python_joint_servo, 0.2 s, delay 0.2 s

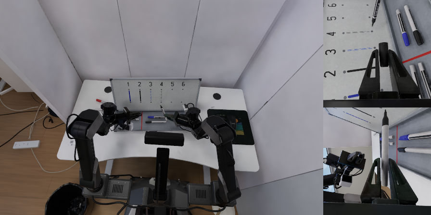R joints 28 127 -50 -59 36 68, 389 -7 123, 36 88 -29, -5 -29 -95, 13. L joints -7 111 -31 -54 -49 95, 371 160 149, 47 -81 -35, -47 10 -88, 15. Camera -109 5 1059, 51 2 -86, 8 -100 3
right.servo_j([0.493, 2.216, -0.865, -1.032, 0.622, 1.186])
right.gripper.move(0.013)
left.servo_j([-0.120, 1.943, -0.550, -0.951, -0.847, 1.653])
left.gripper.move(0.015)

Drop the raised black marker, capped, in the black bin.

right.servo_j([0.439, 2.148, -0.968, -0.635, 0.819, 0.667])
right.gripper.move(0.000)
left.gripper.move(0.000)
